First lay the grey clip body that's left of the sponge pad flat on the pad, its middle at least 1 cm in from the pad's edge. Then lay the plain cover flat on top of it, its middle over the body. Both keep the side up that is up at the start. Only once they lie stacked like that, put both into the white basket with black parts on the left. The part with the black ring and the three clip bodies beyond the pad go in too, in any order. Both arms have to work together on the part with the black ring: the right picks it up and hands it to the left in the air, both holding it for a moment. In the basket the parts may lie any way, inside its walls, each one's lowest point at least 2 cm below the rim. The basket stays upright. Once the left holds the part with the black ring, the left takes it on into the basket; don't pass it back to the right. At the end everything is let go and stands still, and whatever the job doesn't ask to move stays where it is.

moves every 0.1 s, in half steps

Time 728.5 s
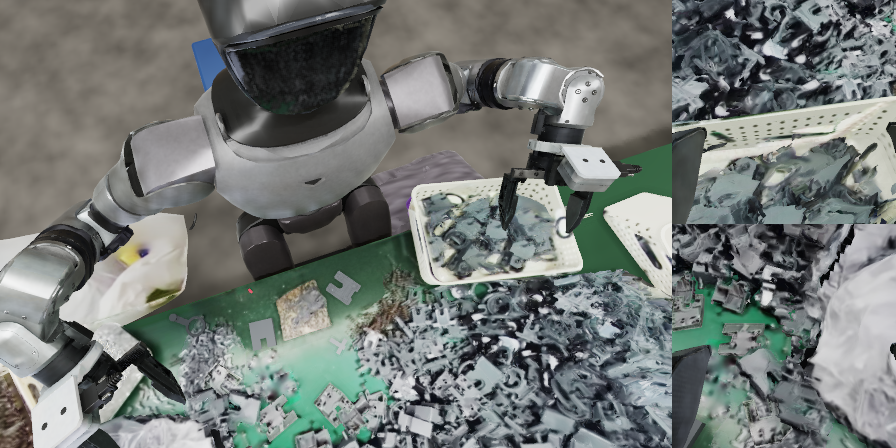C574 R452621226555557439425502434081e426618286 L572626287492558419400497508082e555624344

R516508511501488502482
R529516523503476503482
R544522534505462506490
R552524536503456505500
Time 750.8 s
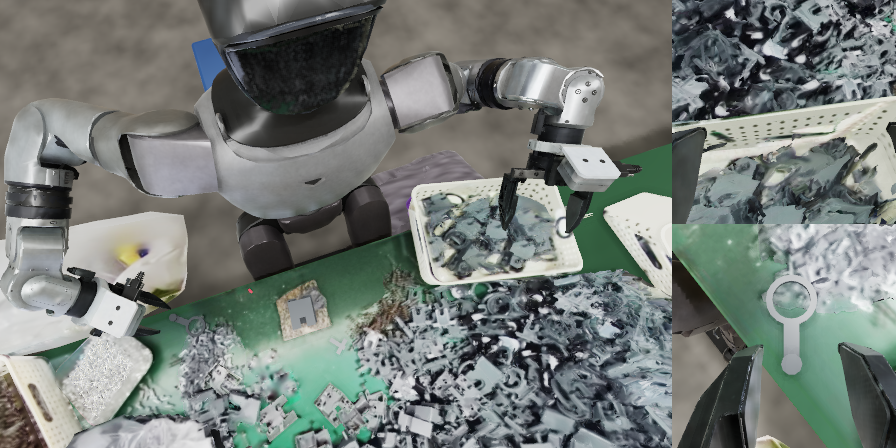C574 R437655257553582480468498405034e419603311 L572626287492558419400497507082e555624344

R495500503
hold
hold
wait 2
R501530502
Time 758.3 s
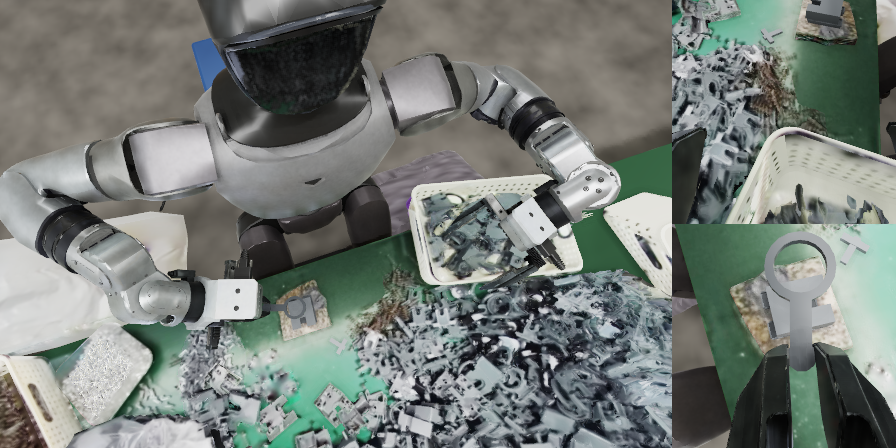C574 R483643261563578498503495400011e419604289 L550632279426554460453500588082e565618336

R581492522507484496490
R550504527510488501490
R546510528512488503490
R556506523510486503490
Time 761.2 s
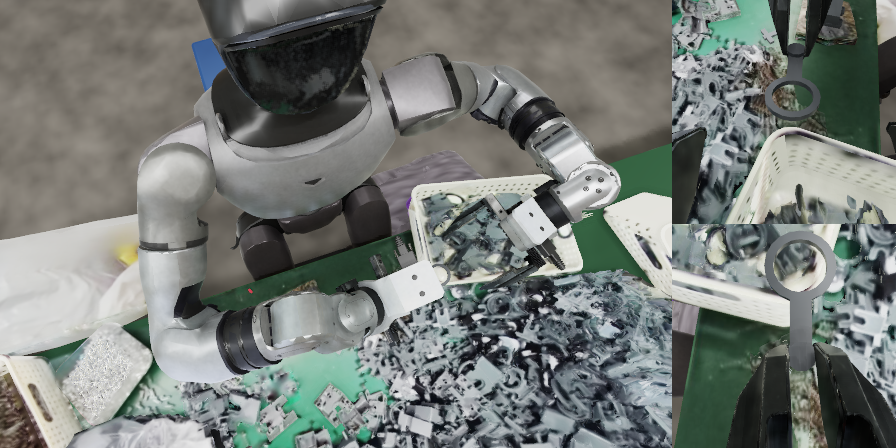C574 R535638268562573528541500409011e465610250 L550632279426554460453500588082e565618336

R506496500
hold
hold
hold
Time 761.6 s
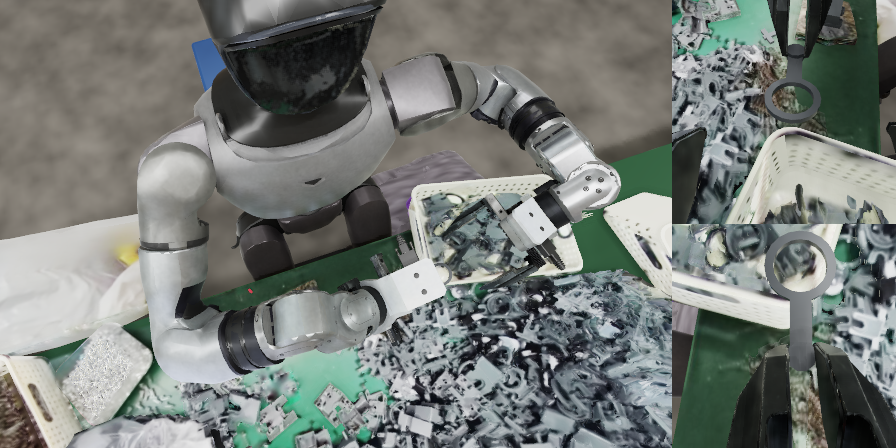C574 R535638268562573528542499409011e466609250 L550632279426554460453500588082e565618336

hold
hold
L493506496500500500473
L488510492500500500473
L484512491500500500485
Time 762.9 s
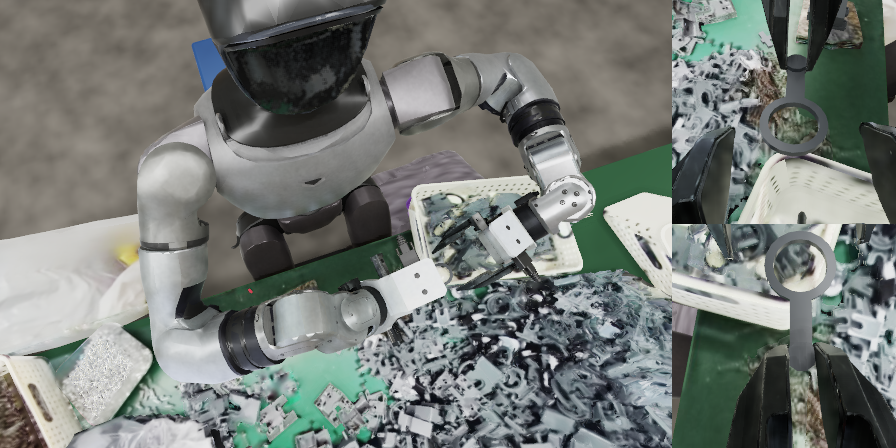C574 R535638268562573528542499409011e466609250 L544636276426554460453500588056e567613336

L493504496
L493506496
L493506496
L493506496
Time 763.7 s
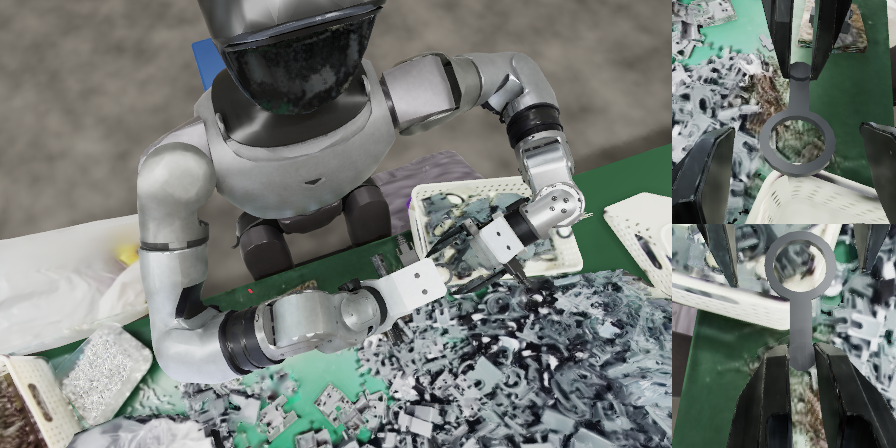C574 R535638268562573528542499409011e466609250 L542638274426554460453500588056e568613336

L492506498
L492504498
L495502496500500500460
L497502497500500500460
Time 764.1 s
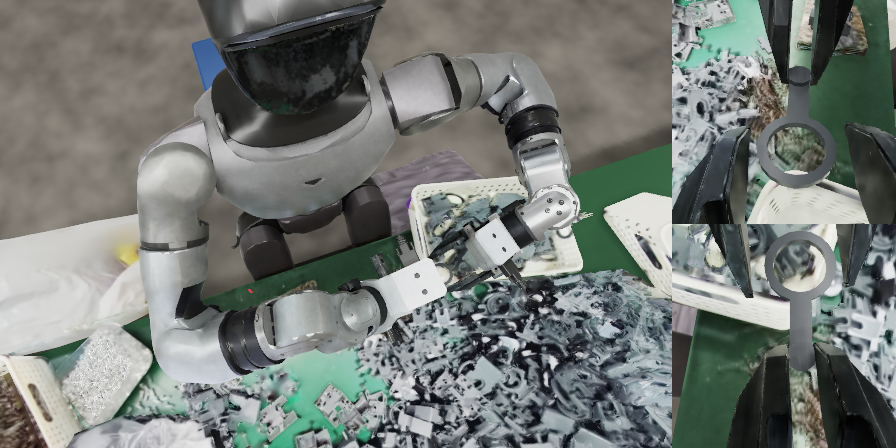C574 R535638268562573528542499409011e466609250 L541638274425553460453500588042e568613336

L500502500500500500460
L499502502500500500469
L500502500500500500469
L500502500500500500469
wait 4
R500498500501500498529
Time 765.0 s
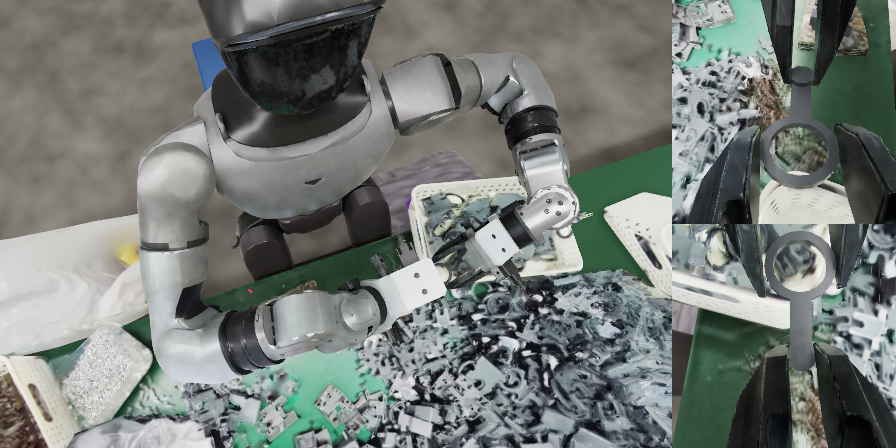C574 R535638269562573528542499409014e466609250 L541639274425553460453500588033e568613336

R500498500501500498529
R498500499500500500522
hold
hold
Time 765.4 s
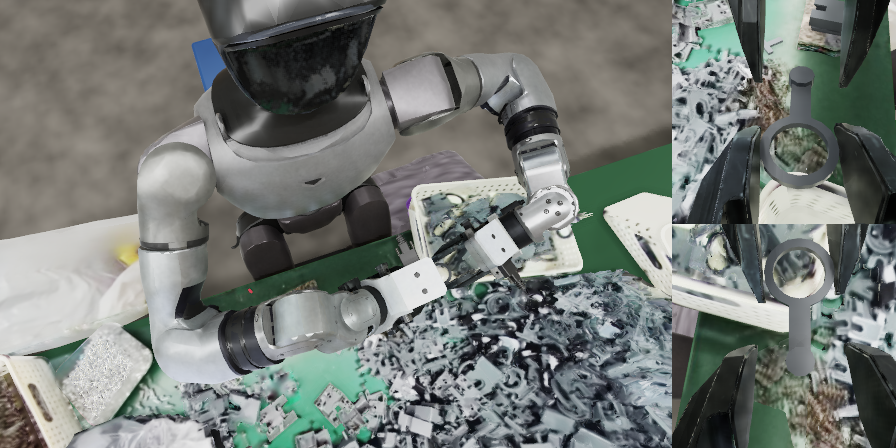C574 R536638269563573528542499409039e465609250 L541639274425553460453499588033e568613336

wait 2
R488502497 L508500507
R477502493499502502500 L515502513501500498490
R471502493 L522502517
R470500497500502500500 L522502517501502498490
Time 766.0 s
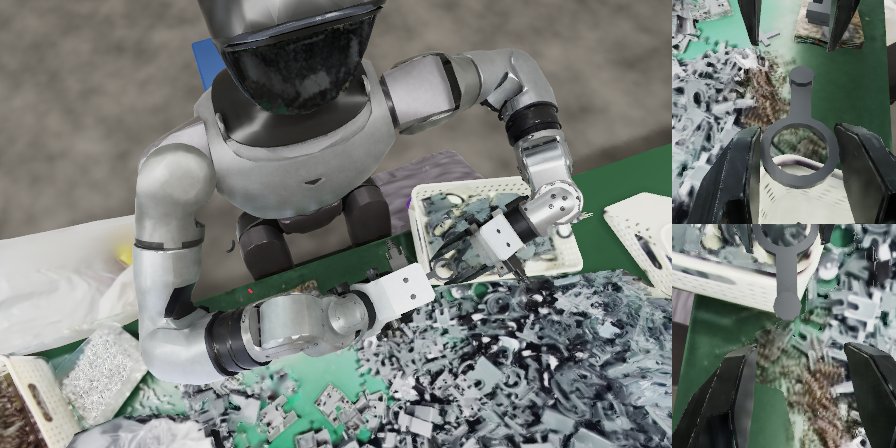C574 R531639266562574526541498409039e462609250 L543639276425553461453499588033e567612337

R470500497 L523504519501504498490
R470498497500500500500 L523504519
R481498501 L517502513
R482502503502500501529 L515504513e503482509
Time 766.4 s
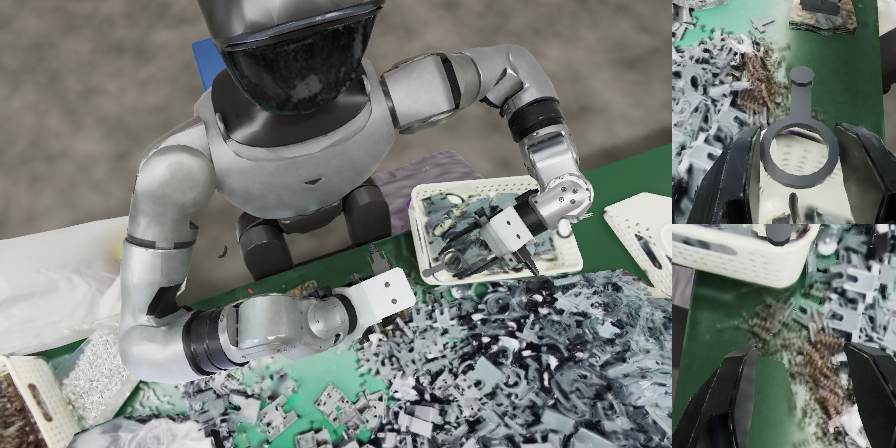C574 R526639265562575524539497408045e456608251 L547640279425554462454499589033e567612338

R478508504501502502529 L516508515501502498490e503480509
R473512500501504502516 L518510518
R472510502501502502500 L516508515498502499490
R473510500499502502500 L518510518
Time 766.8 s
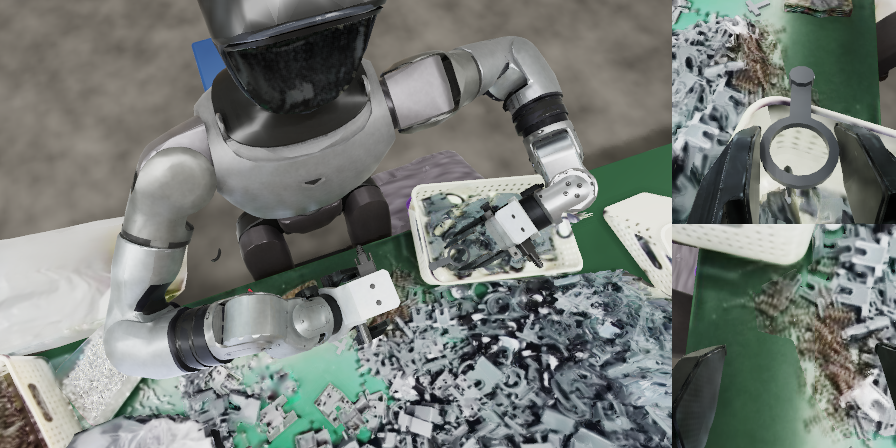C574 R521641265560576523537499407068e452609252 L550642282425555463455500589033e567610340

R473510500499502502500 L522510519501504498490e503484503
R471512500499502502500 L522512519e506478502
R471512498499504502500 L519512520
R484506499 L511504512
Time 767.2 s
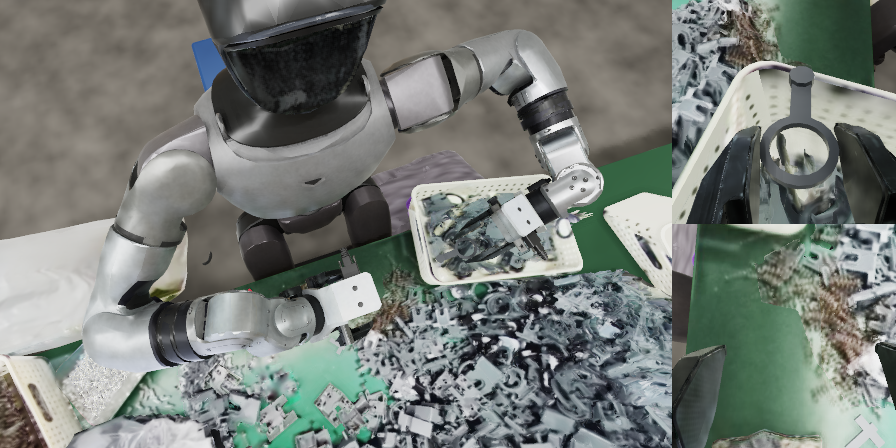C574 R516644264559578521535499406068e446608254 L554644285426557464457500590033e568608340

R483506501500502500500 L509510511500502500490
R480508498499502502500 L507516511e506490495
R471512498 L509524513e506490493
R473512498499502502500 L509526511502502501490
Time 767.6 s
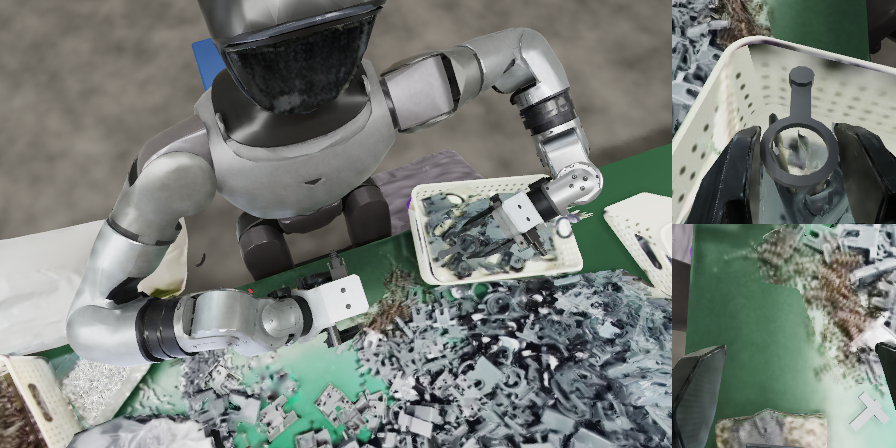C574 R512645263559578520533499406068e443607255 L555647287426558466458500591033e568607340

R471514500499504502500 L507524511
R472514502499502504500 L509524511502502501490
R470514502499502504500 L510528515502504499490
R470514502501502504500 L511528514e505498489
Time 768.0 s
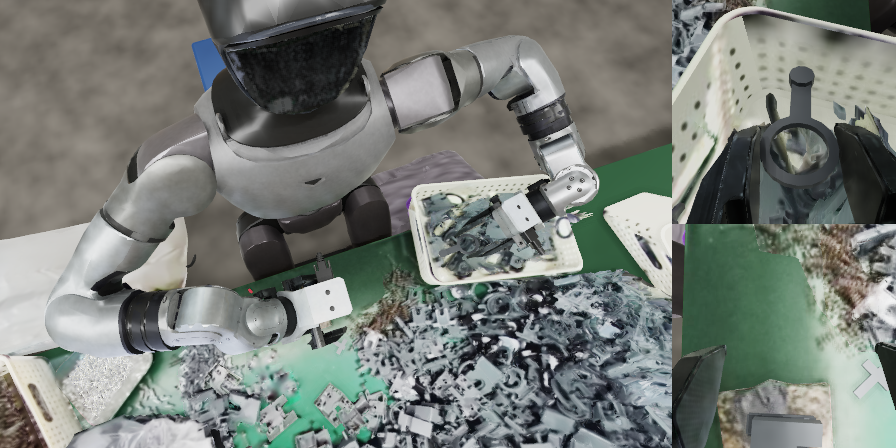C574 R506647262557580517530498405068e437606259 L557651288425557467459500591033e568609338

R480512504 L507520511e509488490
R480512503 L503520509502502499490
R477514501501502502500 L501520502
R469516499 L503526503
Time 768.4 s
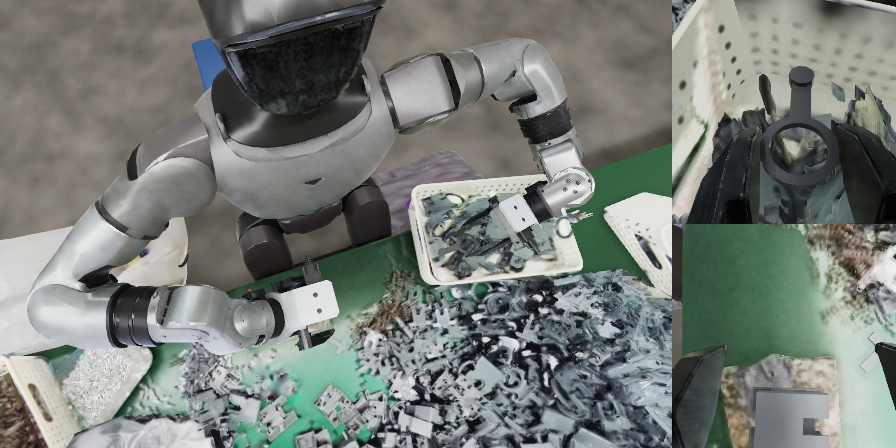C574 R502649262556581516529499404068e433604261 L557655289425558467460501592033e569609337

R470514502501504502500 L504530507502502499490
R470514502501502504500 L503530509e504506487
R472514504501502504500 L503530509505504497490e504504487
R479512502 L502524509
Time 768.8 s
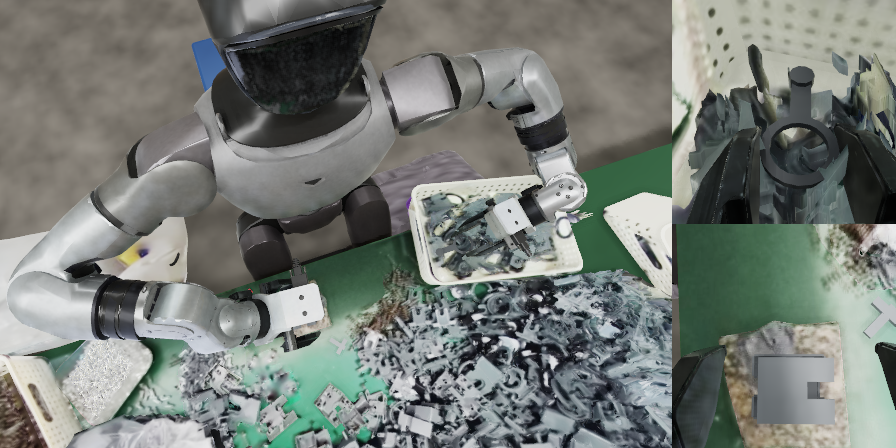C574 R497651261555582514527498404068e430602264 L558659290425559470463500593033e569611335

R488510507 L501512504502500501518
R496506505 L500508506502500501518
R496506505 L501502504502500501515
R494504505
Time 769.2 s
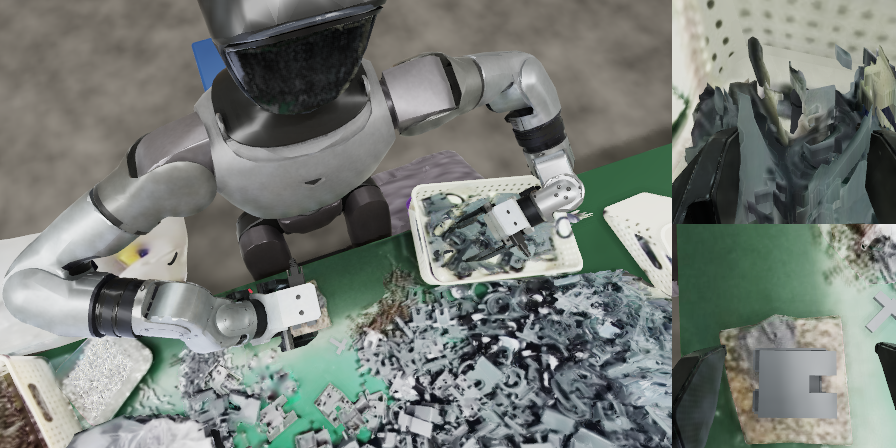C574 R496652261555582513527498404068e429602265 L558661290425559469462500593049e569612334

R496504505
R496504505
R496504505
R499504504 L503490503500496500500
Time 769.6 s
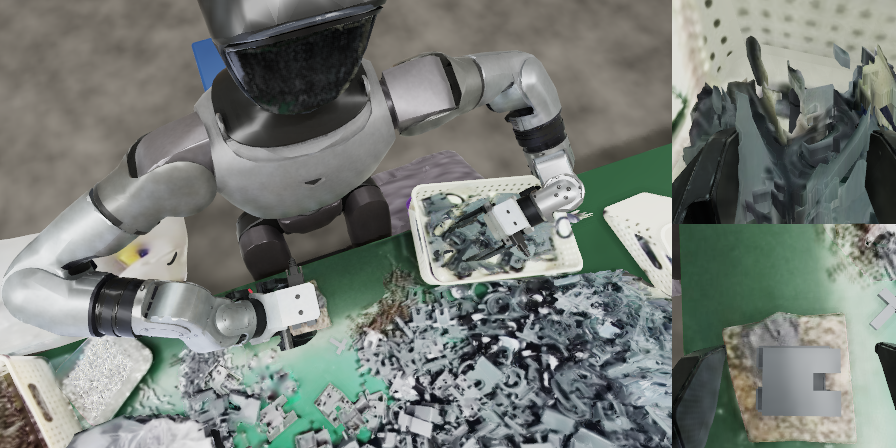C574 R496652261555583514527499404068e429602265 L558661291425559470463499593049e569612335

L508478502500492500500
L509466498498490501500
L511462493495490503500
L509460492495488503500e509458505
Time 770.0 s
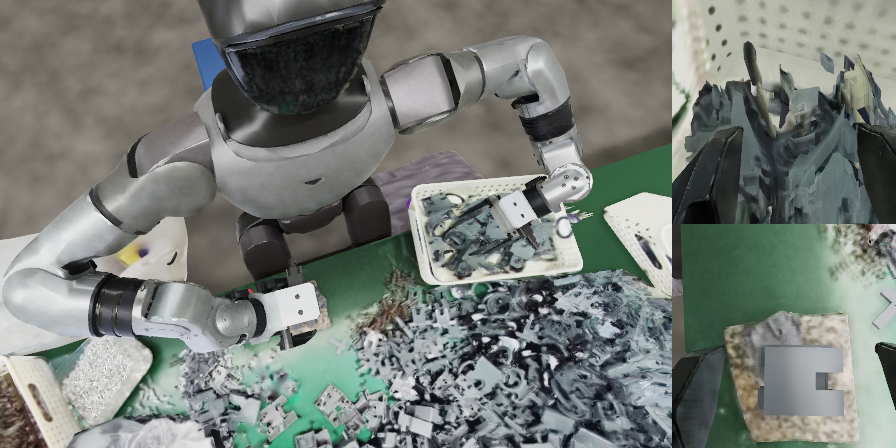C574 R496652262554583514527499404068e429602265 L559656292427560468458498591049e569607337

L511462493495488503500e510456503
L509464492494490505500
L511466493494488505500
L517464492495488503500
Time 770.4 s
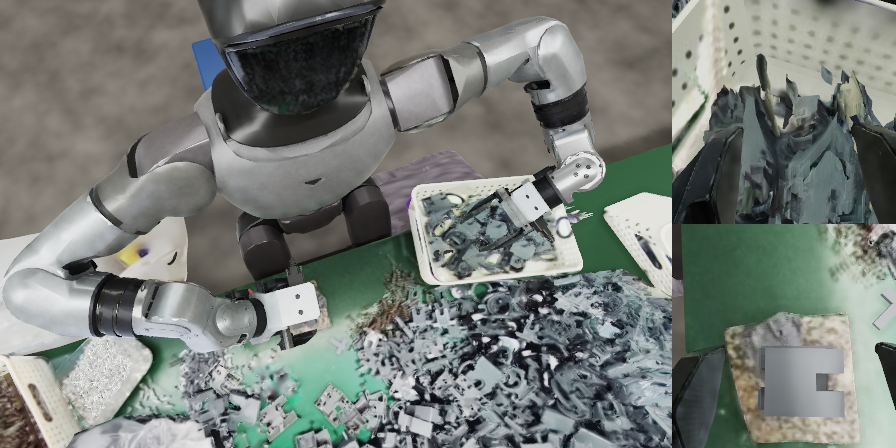C574 R496652262554583515527499404068e429602265 L561651293428559464453497588049e570600337

L517464491493488502500
L518464489493488502500
L519464491493488502500
L519462491493488502500
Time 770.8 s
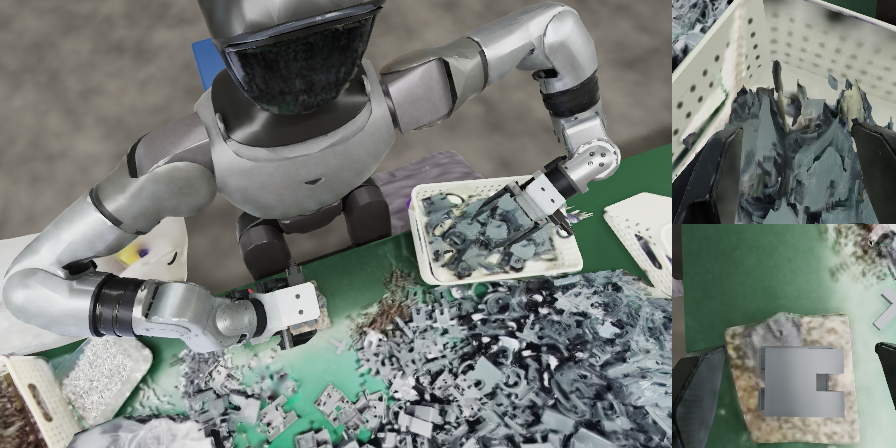C574 R496652262554583515527499404068e429602265 L564646292430558458447498585049e570596338

L517466491494490500500
L520468489496488501500
L525470487496486501500
L529470488496482501500
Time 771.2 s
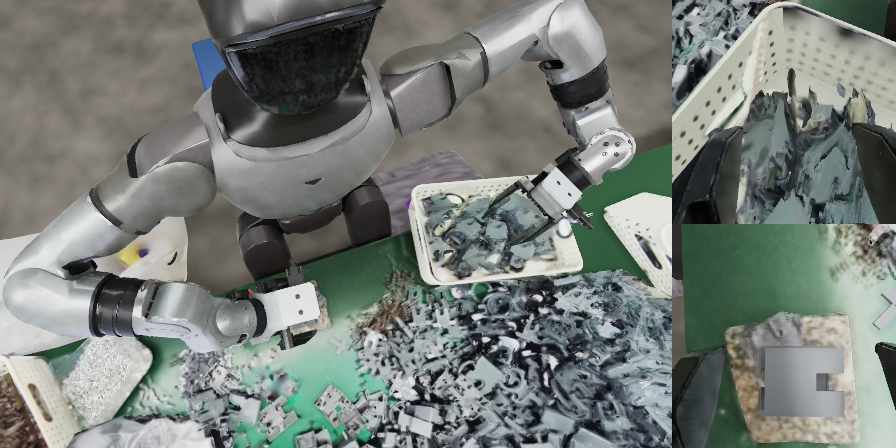C574 R496652262554583515527499404068e429602265 L567641291433557453442498581049e570592339

L531470488496480499500
L532470491496480499500e497478503
L522476488494486498500
L525478487494486498500
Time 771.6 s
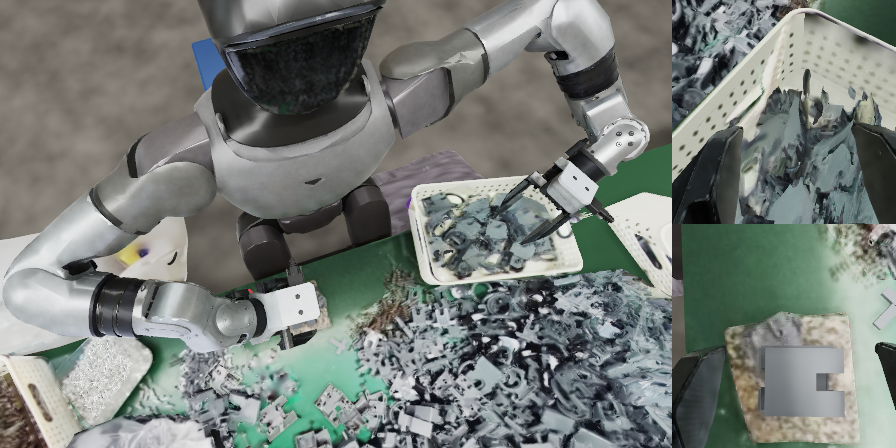C574 R496652262554583515527499404068e429602265 L570638291437557448435498576049e570589339

L531480486494484498500
L538482490496480499500
L540482491498480499500
L538480492498480499500
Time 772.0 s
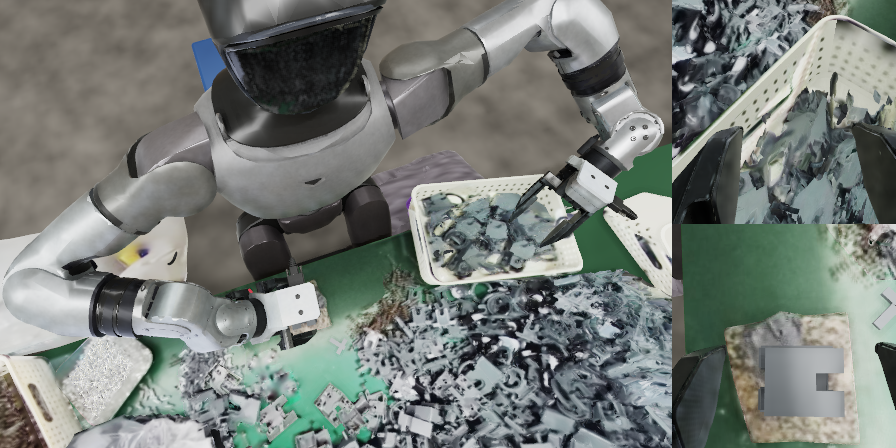C574 R496652262554583515527499404068e429602265 L575635289442557442429499570049e570589339

Re499490498 L531484495498482499500
Re499488498 L531484495498484499500
L535486494498482499500
R499500504 L540484493498480499500
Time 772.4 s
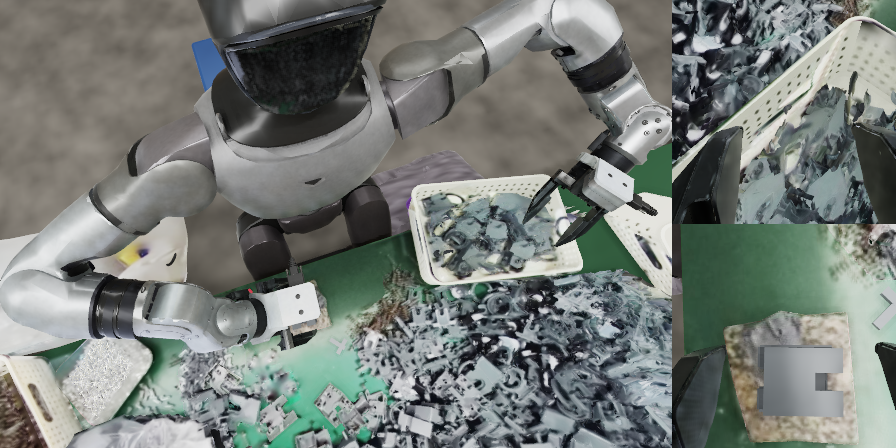C574 R496652262554583515527499404068e429601264 L579633288447558438423499564049e570588339

L540482491496480499500
L540482491496480499500
L535484494498482499500
L533484493498482499500
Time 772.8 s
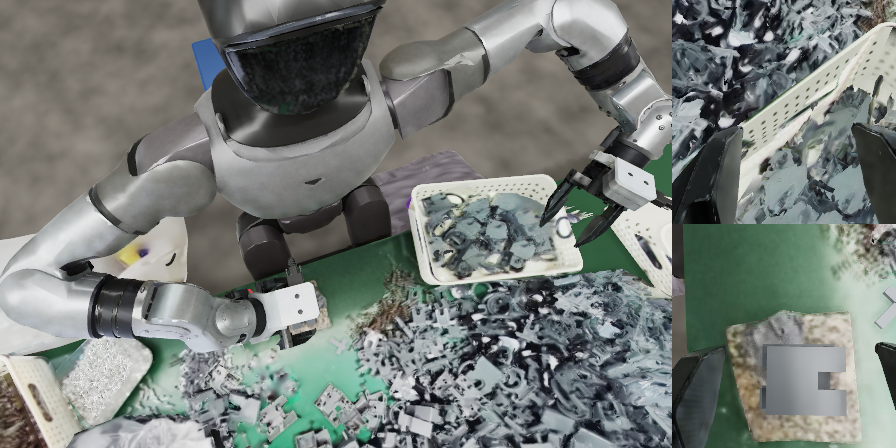C574 R496653262554583515527500404068e429601264 L584631287453558433418499557049e570588338

L536484492498482499500
L536484492498482499500
L535486494498484499500
L532488497498484501500
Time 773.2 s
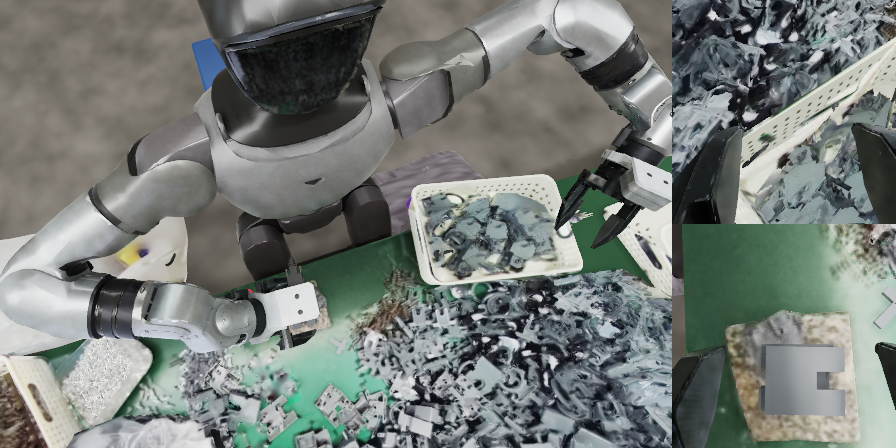C574 R496652262554583515527499404068e429600264 L589629286459558430413499550049e570587337

L530488496498486499500
L525490499498486499500
L523490499498488499500
L522488496496488499500
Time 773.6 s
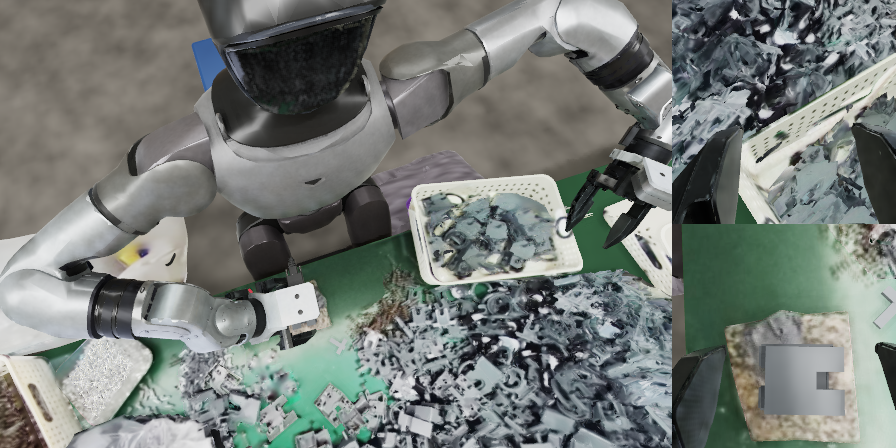C574 R496652262554583515527499404068e429600264 L592628285462558428411499546049e571587336

L523490499498488499500
L521490498498490499500
L521490498498490499500
L519492499498492499500
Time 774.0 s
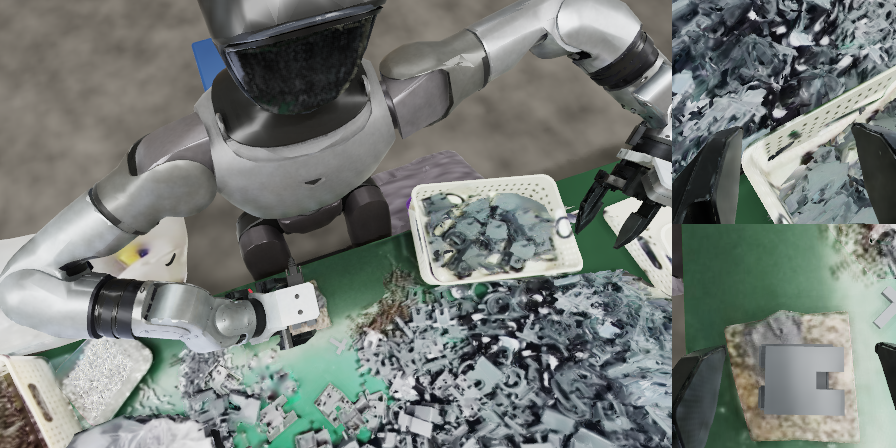C574 R496652262554583515527499404068e429600264 L594627284465558426409499542049e571587336

L516494501498492499500
L517494499498492499500
L515494500498492499500
L517492499498490499500
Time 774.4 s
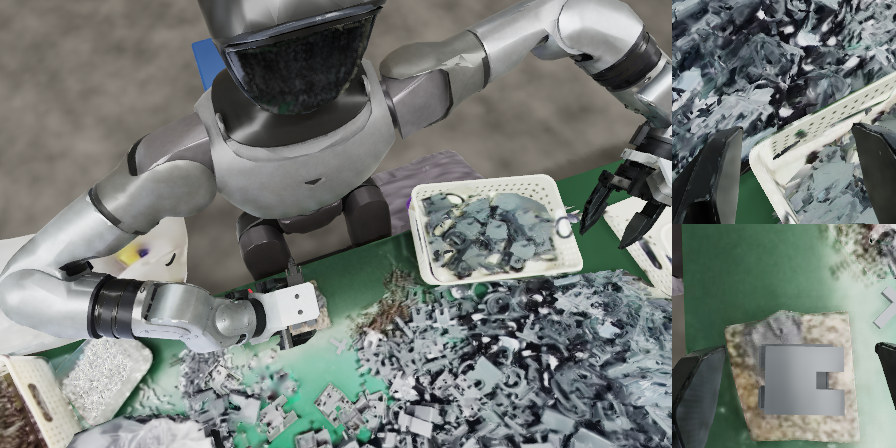C574 R496652262554583515527499404068e429600264 L595627284467558426408499540049e571587335

L517492499498490499500
L517492499496492499500
L517492499496492499500
L516492501498492499500
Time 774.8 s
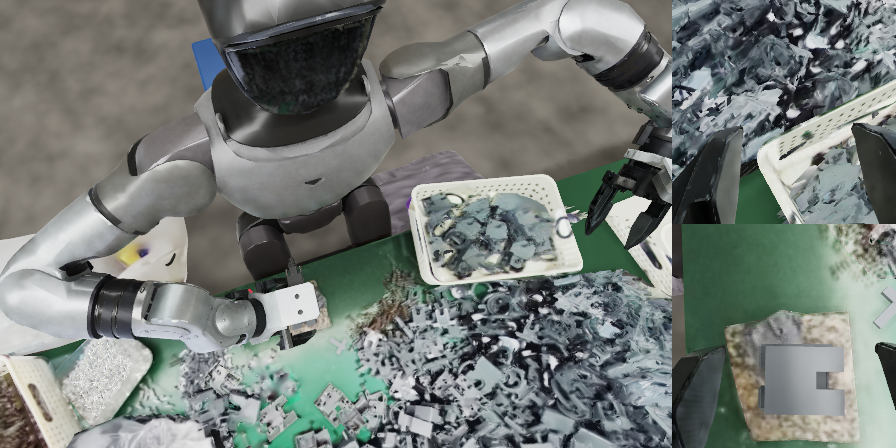C574 R496652262554583515527499404068e429600264 L597626284469558424407499537049e571587335

L516492501498492499500
L516492501498492499500
L513494500498494499500
L510496501
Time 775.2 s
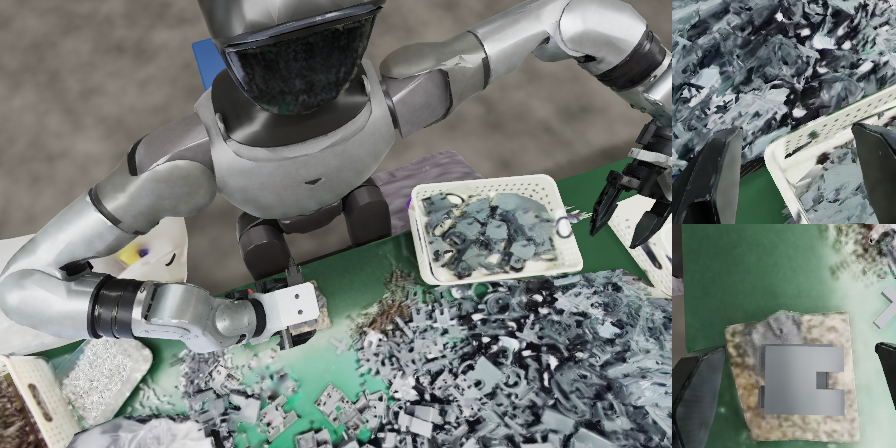C574 R496652262554583515527499404068e429600264 L598626283471558424406499535049e571587334

L508496500
L508496502
L508496502
L506496502
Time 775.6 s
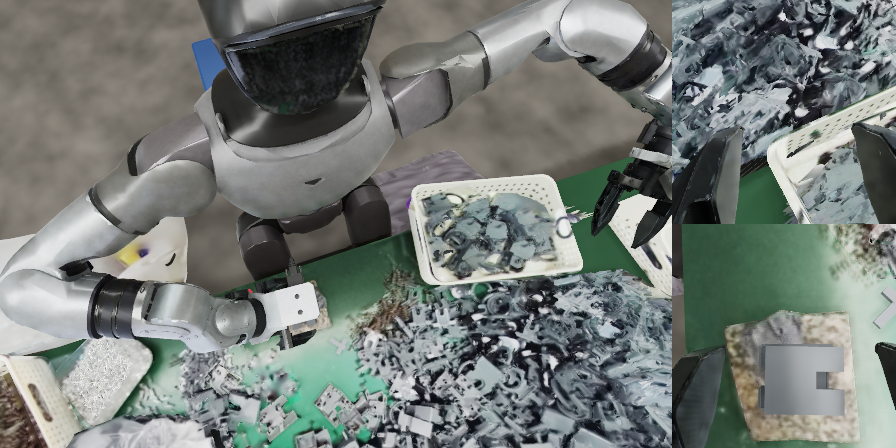C574 R496652262554583515527499404068e429600264 L599626284471558423406499534049e571586334

L504498501
hold
hold
R500530500
R500560500
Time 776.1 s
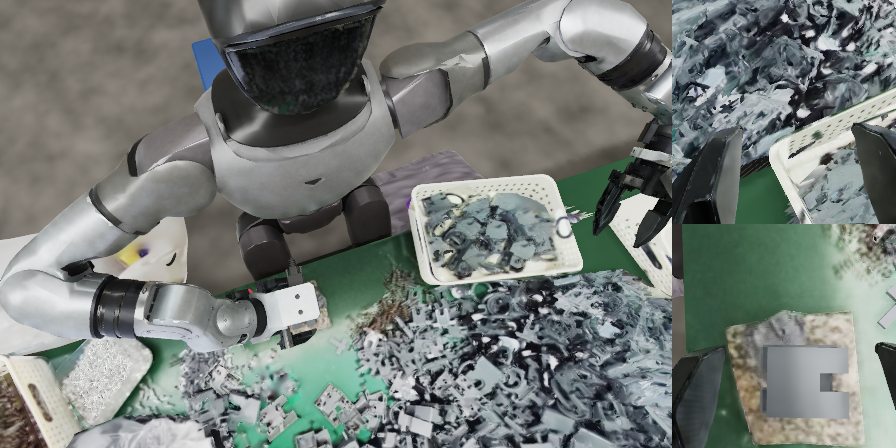C574 R496655262554582515527500404068e429602265 L599626284472557423406499534049e571587334

R499554498
R499542498
R498534499
R499528502
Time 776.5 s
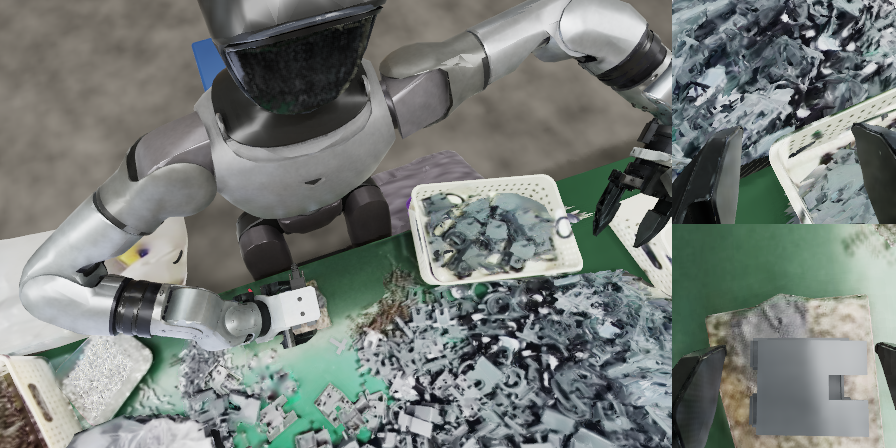C574 R495663262554583515526500404068e430606265 L599626284472557423406499534049e571587334

R499518502
R501508502498500499460
R501504502500500500460
R501502502500500500460
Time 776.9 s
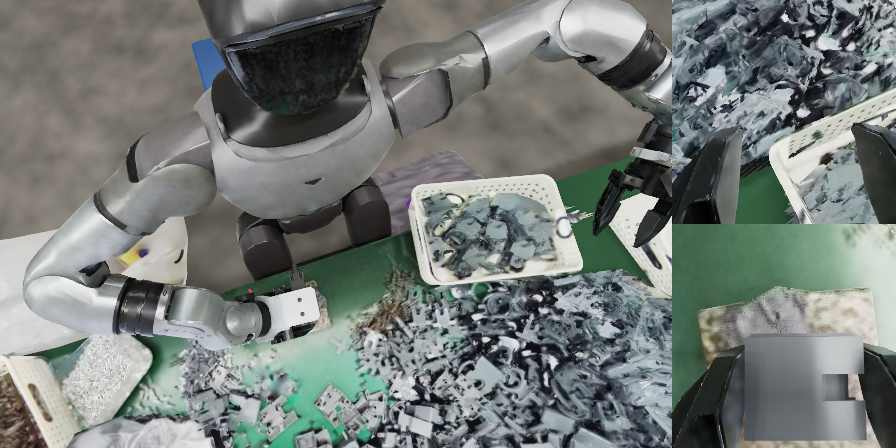C574 R495664261554583514526499403045e430607266 L599626284472557423406499534049e571587334

R501502502500498500460
R501502504501498498460
R501502502500500500460
R501478502
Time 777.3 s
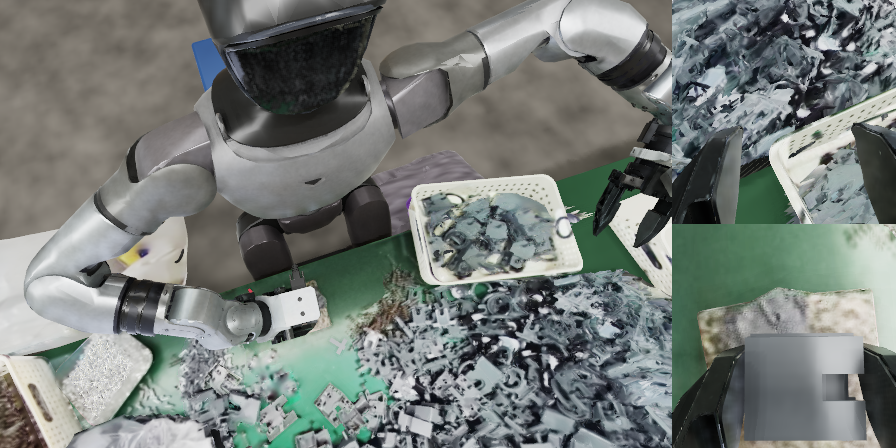C574 R495664262554583514526499404045e430607266 L599626284472557423406499534049e571587334

R499454502
R502436501
R504434501
R503456503
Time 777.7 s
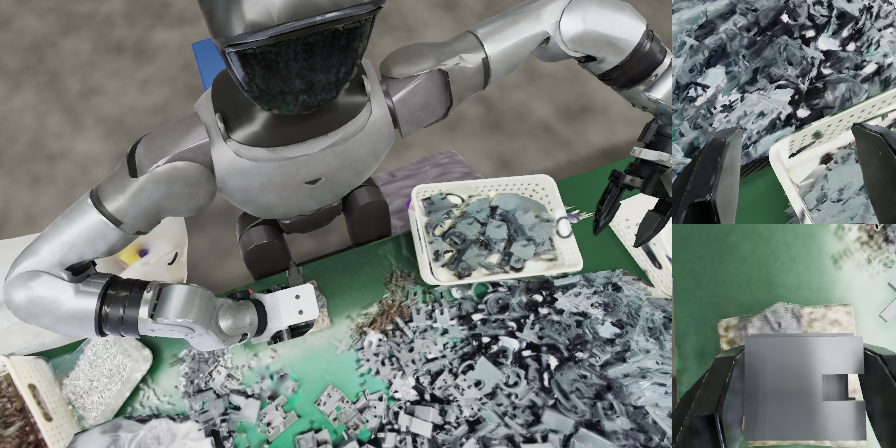C574 R495655262554583514526499404045e429602265 L599626284472557423406499534049e571587334

R501478502
R502492499
R501496496
R501496496
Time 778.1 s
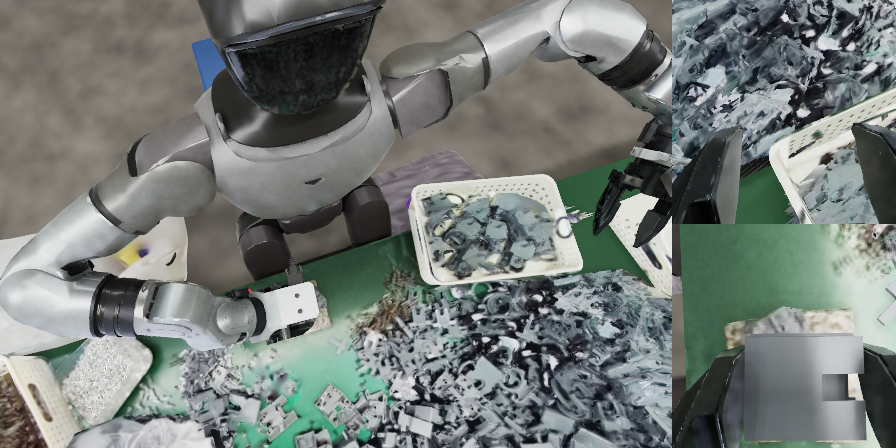C574 R495654262554583514526499404045e429601265 L599626284472557423406499534049e571587334

R501496496
R501496498
hold
hold
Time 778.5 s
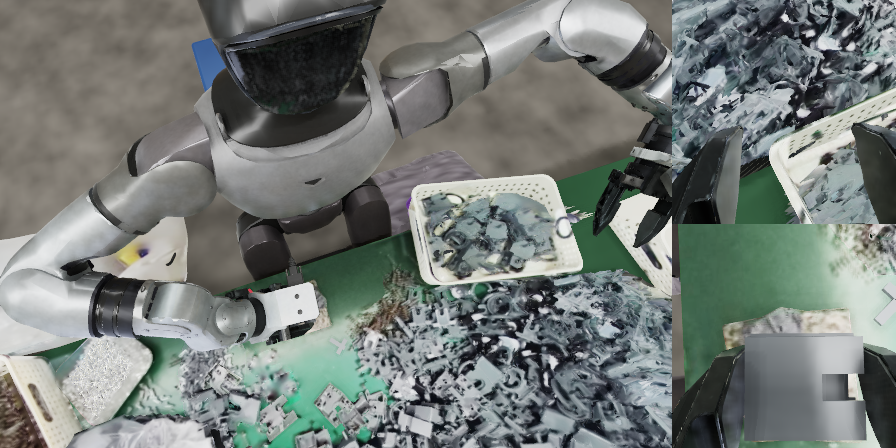C574 R495653262554583514526499403045e429601265 L599626284472557423406499534049e571587334

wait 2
R529492507500496500490
R557486513499494502490
R554490516501494504490
R546494514502498509490
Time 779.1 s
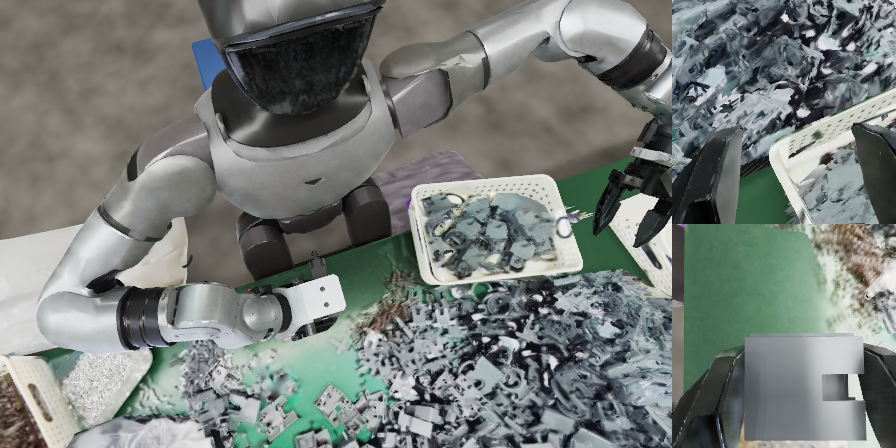C574 R504650263555582516530498405045e436605259 L599626284472557423406499534049e571587334

R554490514500498508490
R568486516500496506490
R538494507500498508490
R540496506500498508490
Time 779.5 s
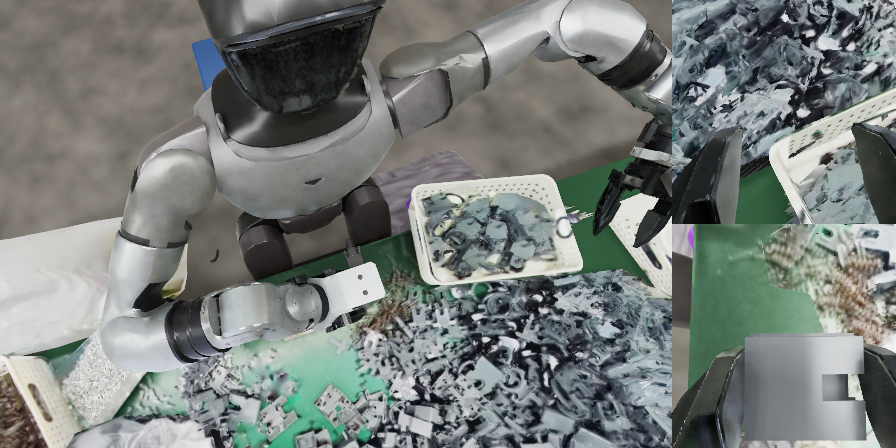C574 R515647267553583518534499406045e451610253 L599626284472557423406499534049e571587334

R554490508500498506490
R574484518501494504490
R543492504498500506490e558480486
R543494509498498506490e555474489
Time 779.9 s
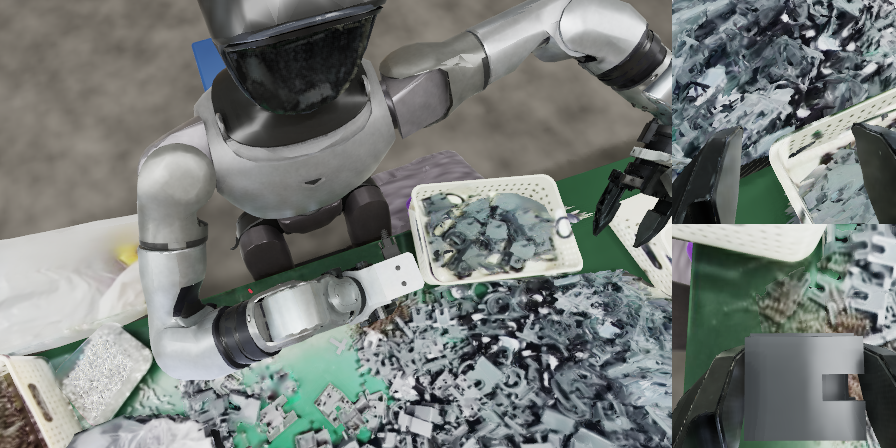C574 R527644268551584518536497407045e466610251 L599626284472557423406499534049e571587334

R554494522500496506490
R573492536503492505490
R545498517500498506490
R540500520498500506490e549474504
